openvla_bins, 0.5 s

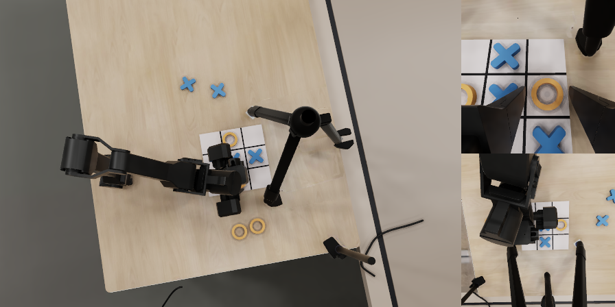R 21 71 1356, 56 3 83, 17 98 -15, 52. Camera 1382, 0 -15 -99

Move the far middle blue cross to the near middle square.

148 79 125 128 129 133 156
